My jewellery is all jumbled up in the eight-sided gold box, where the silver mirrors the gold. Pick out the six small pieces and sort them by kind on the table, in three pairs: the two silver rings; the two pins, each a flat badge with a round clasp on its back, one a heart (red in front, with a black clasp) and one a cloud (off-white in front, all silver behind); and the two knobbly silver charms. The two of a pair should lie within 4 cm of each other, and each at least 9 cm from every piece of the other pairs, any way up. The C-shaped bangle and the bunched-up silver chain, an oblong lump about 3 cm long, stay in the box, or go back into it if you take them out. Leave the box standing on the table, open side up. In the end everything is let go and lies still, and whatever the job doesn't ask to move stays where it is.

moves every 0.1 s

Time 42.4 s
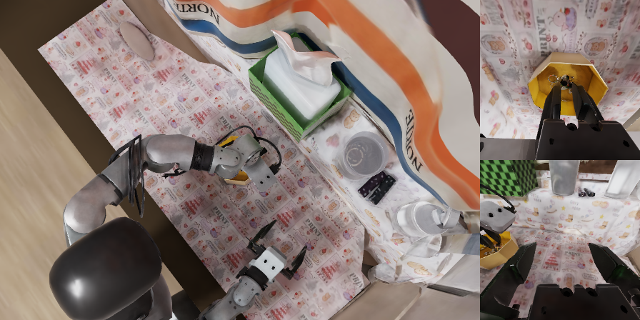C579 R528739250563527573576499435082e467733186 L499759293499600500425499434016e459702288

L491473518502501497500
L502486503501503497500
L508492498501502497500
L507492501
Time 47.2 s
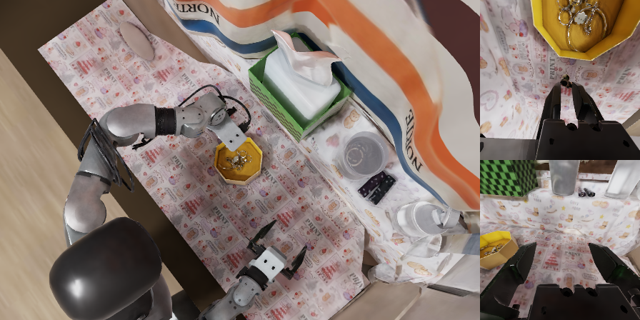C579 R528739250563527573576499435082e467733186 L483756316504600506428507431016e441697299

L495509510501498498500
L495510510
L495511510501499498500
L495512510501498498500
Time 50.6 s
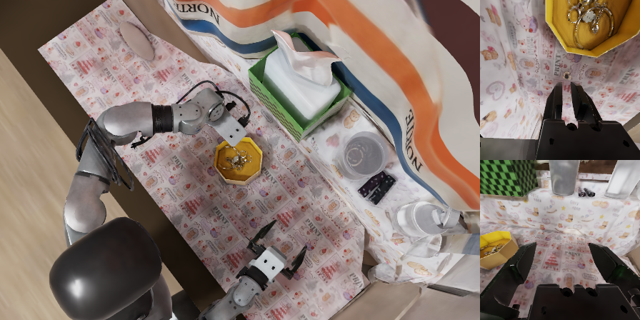C579 R528739250563527573576499435082e467733186 L484753317507599507431510429013e440696300

L511496490
L513495489500499499500
L513495489
L513495489500498499500
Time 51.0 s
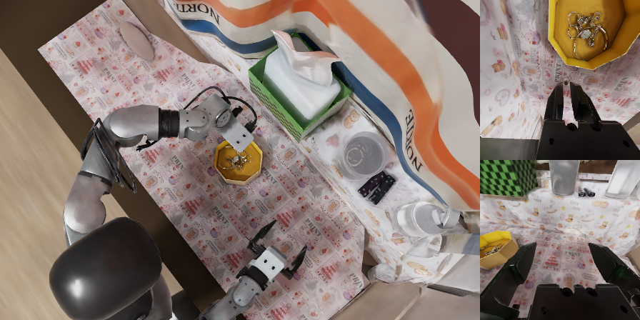C579 R528739250563527573576499435082e467733186 L488752313508599507432511428012e444696299

L511496491
L511496492
L512497491500499498500
L513497491
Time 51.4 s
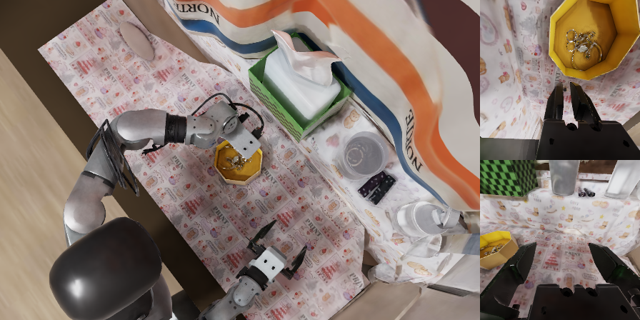C579 R528739250563527573576499435082e467733186 L492752309509599506432510427012e447696297

L514498491
L513498492500499499500
L512499493500498498500
L512501493
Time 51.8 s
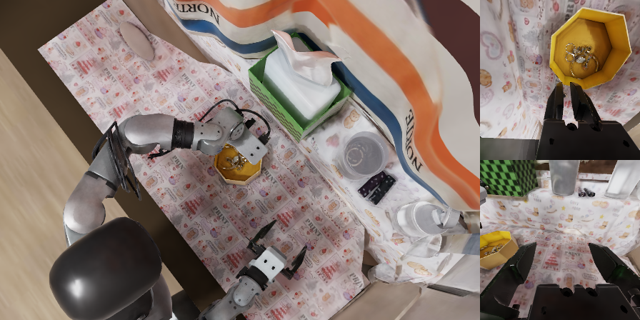C579 R528739250563527573576499435082e467733186 L496752305509599505433510426012e451697295

L514502492500498498500
L513503492
L510502495
L507504498
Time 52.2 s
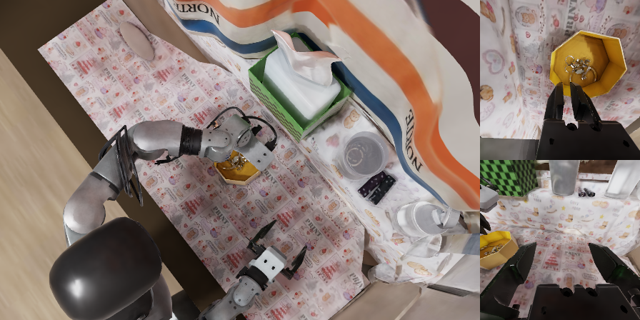C579 R528739250563527573576499435082e467733186 L500754302510599504434510425011e454699293

L504507500501499498500
L503509501
L502509500
L503508500500499499500
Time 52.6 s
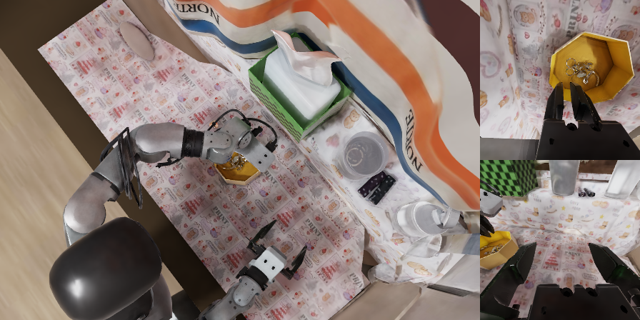C579 R528739250563527573576499435082e467733186 L500757302511599505435511425011e455700292

L503508500
L503507500
L502506500
L502504500
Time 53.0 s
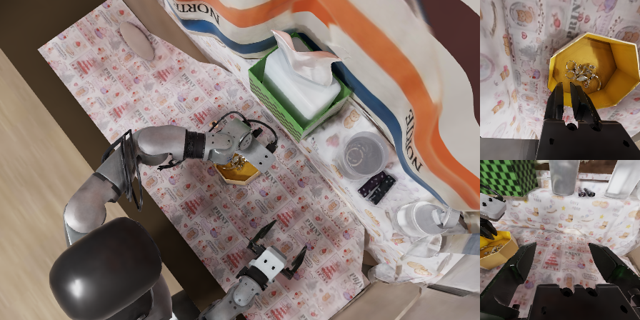C579 R528739250563527573576499435082e467733186 L501760302511599504436511424011e455702291

L502504500
L501504500
L501505500
L501505500
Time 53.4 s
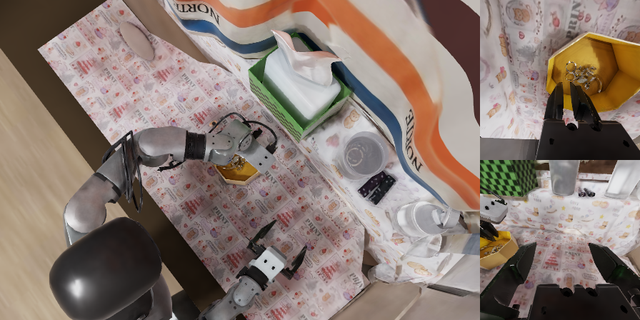C579 R528739250563527573576499435082e467733186 L501761302511599504436510424011e455703290

L502505501
L502505501
L501505501501500499500
L501505501
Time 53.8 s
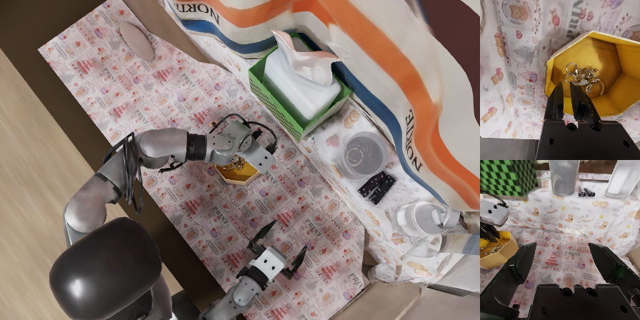C579 R528739250563527573576499435082e467733186 L501763302511599504437511423011e456704290

L501505500
L502504501
L501503501
L501501501
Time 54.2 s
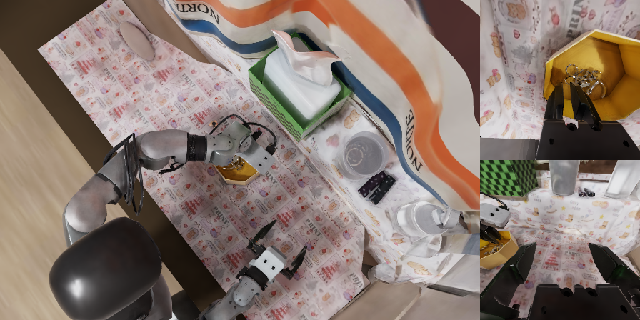C579 R528739250563527573576499435082e467733186 L501765302512599504437511423011e456705289

hold
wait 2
L501503501
L501506501
L501508501
